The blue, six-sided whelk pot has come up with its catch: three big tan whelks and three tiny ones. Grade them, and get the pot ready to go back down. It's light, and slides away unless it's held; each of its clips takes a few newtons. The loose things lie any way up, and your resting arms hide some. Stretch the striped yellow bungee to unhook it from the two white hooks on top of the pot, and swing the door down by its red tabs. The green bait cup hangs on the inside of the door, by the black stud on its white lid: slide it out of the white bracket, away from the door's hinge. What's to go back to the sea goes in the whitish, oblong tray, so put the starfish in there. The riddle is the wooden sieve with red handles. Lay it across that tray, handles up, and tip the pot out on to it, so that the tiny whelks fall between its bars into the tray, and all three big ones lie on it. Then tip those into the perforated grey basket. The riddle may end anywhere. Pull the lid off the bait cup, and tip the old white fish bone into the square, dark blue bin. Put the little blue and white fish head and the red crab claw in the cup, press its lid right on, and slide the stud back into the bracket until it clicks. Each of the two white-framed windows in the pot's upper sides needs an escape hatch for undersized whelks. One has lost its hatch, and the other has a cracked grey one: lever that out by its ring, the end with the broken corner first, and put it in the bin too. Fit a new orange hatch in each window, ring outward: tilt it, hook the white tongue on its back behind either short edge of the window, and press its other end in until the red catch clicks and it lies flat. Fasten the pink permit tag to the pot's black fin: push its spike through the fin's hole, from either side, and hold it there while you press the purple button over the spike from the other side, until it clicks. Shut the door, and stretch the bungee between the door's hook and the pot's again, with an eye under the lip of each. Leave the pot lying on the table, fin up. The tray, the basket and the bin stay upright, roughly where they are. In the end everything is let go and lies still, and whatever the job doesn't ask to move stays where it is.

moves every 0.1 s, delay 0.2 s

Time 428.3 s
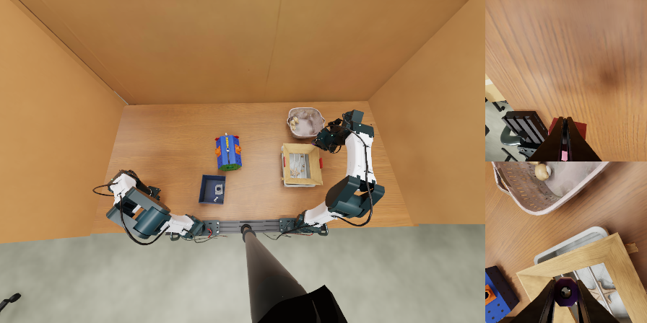C570 R583687341467588533574546451019 L395718269514594468532526591004

R445455496510500517490 L503510501498499483496
R444457495510501518490 L503510501499499483496
R445459495510501519490 L503509501499499483496
R445460494509501519490 L503513501500500487496
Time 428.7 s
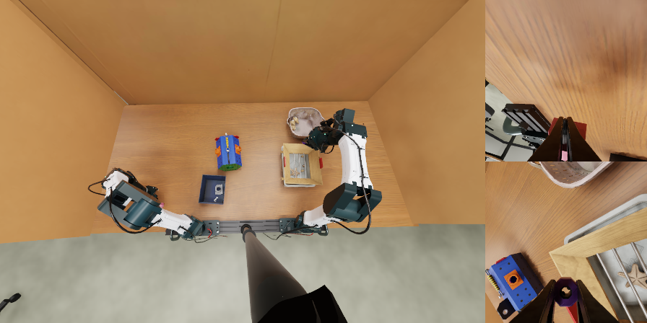C570 R569683339457584533567554449019 L394719269530589465534524591004

R445462493509501520490 L504517500500500491496
R444464492509500520490 L505519499500500493496
R444466491508500520490 L503517499500500495496
R444468490507500521490 L503516498501501496496
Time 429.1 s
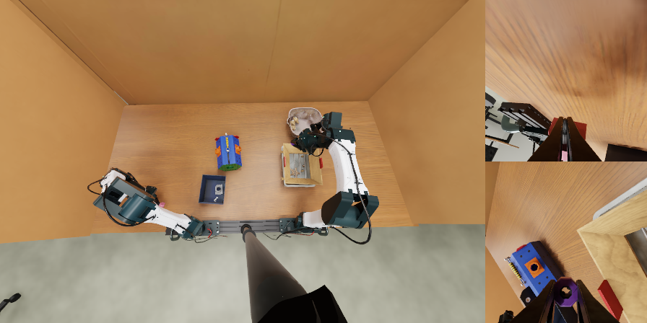C570 R554682337446577535557563447019 L394722270539585464535522591004

R447470489506500521490 L504515498501501496496
R448473487505500521490 L505512497500501496496
R449475487505500520490 L507510495499500495496
R450476486504500520490 L507509495500500495496
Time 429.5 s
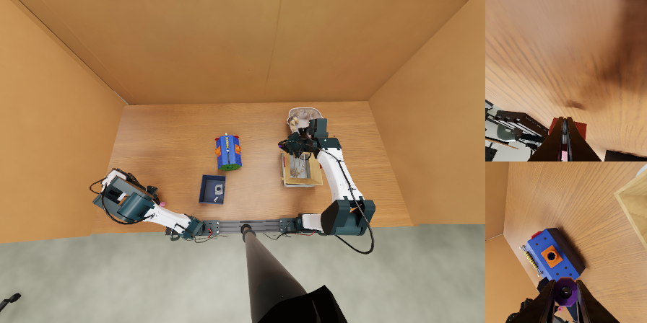C570 R538685335436567537544572446019 L394725271539585465535522591004

R452480486503499520490 L507508496500500496496
R453483486503499520490 L507508496500500496496
R454485485502499519490 L507508496499501496496
R455486484502499519490 L508507495499501495496
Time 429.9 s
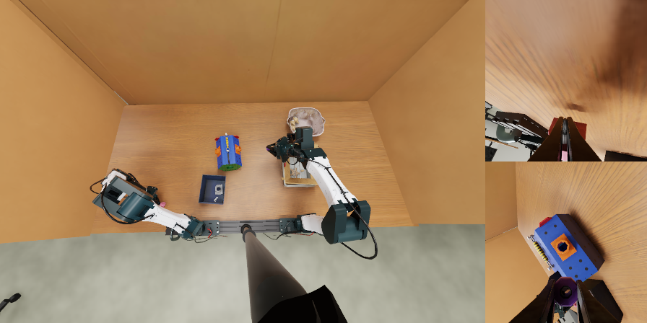C570 R526689333429559538534576445019 L393725271539586466535521591004

R456486486502499519490 L506505495499501496496
R458489487501499518490 L504503497
R459494488500499517490 L502501499
R461499489498500515490
